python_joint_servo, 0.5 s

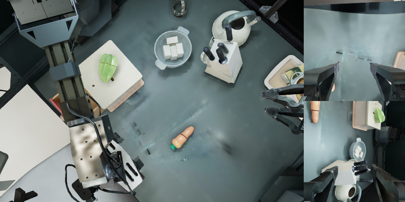R joints -38 -25 36 47 52 29, 90 -131 254, -18 74 -65, 2 67 75, 55. L joints -29 34 -24 7 83 62, -215 17 107, 13 -1 -99, 6 100 0, 57. Camera -123 10 713, 9 9 -99, 70 -72 0
right.servo_j([-0.656, -0.434, 0.634, 0.817, 0.913, 0.501])
right.gripper.move(0.055)
left.servo_j([-0.505, 0.589, -0.422, 0.126, 1.445, 1.089])
left.gripper.move(0.057)

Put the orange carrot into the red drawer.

right.gripper.move(0.056)
left.servo_j([-0.339, 0.660, -0.509, 0.040, 1.416, 1.248])
left.gripper.move(0.058)
